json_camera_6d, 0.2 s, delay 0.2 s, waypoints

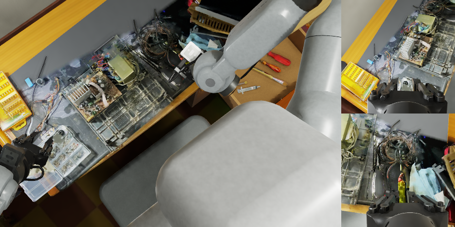R 60 -152 1242, -14 -17 97, 63 -77 -4, 19. L -326 58 1071, 10 -34 93, 90 43 6, 31. Camera 1266, 0 -18 -98
{"right": {"position": [0.060, -0.152, 1.242], "rotation": [-0.761, -0.610, -0.221, 0.632, -0.773, -0.043], "gripper": 0.019}, "left": {"position": [-0.326, 0.058, 1.071], "rotation": [0.417, -0.837, -0.353, 0.903, 0.425, 0.060], "gripper": 0.031}}

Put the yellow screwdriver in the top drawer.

{"right": {"position": [0.063, -0.153, 1.238], "rotation": [-0.756, -0.614, -0.226, 0.637, -0.770, -0.039], "gripper": 0.000}, "left": {"position": [-0.325, 0.059, 1.071], "rotation": [0.423, -0.835, -0.351, 0.901, 0.429, 0.065], "gripper": 0.032}}
